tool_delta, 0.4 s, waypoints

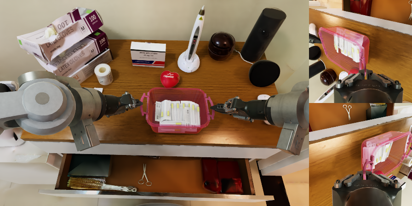R 183 537 283, -51 76 41, -80 -59 10, 7. L -38 523 289, 51 75 43, -81 59 -6, 6. Camera 627, 1 87 49, 100 -1 0

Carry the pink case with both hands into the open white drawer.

R616501458514534522493 L601522442487535479494
